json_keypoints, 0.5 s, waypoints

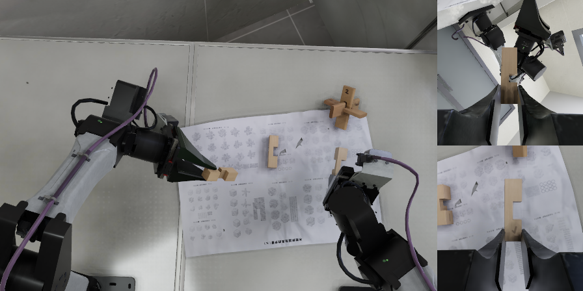R 248 -195 69, 77 0 -63, -12 -98 -14, 19. L 247 68 149, -17 -92 -36, 80 -35 49, 19. Camera 146 42 1028, 17 1 -99, 4 -100 0
{"right": {"points": [155.0, -193.9, 145.0, 250.3, -175.5, 71.8, 245.5, -213.5, 66.2]}, "left": {"points": [268.4, 177.7, 192.2, 263.0, 61.0, 158.6, 231.9, 74.5, 139.3]}}

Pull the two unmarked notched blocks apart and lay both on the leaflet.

{"right": {"points": [158.2, -196.7, 125.8, 247.2, -190.4, 44.9, 245.4, -210.3, 43.8]}, "left": {"points": [270.1, 171.8, 178.1, 261.0, 59.0, 137.1, 252.5, 67.3, 121.0]}}
